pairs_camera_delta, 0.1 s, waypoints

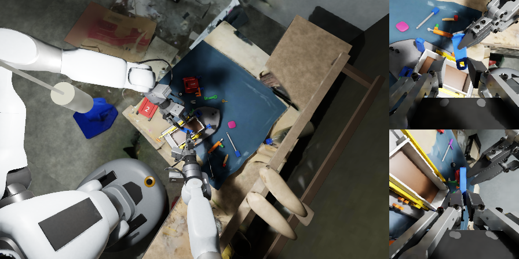R -31 14 921, -10 -75 65, 12 -66 -74, 9. L -51 -17 918, 48 60 64, -54 78 -32, 35. Camera 1087, 0 -13 -99

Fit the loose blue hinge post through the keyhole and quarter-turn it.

R: position x=-1 y=+0 z=+0 rotation rx=+0.0 ry=-0.2 rz=+0.1 grip=-9 | L: position x=-6 y=+6 z=+1 rotation rx=+4.6 ry=+7.9 rz=-0.6 grip=+1
